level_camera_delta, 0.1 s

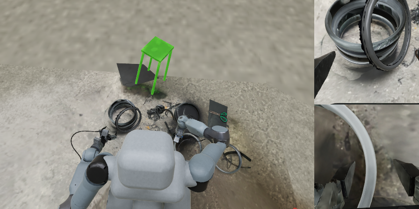R 190 1453 269, -15 91 -38, -94 -2 33, 57. L -344 1245 343, 24 59 77, 95 4 -32, 101. Camera 1483, 2 91 41, 100 -2 0

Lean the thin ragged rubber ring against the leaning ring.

R505511500500500499459
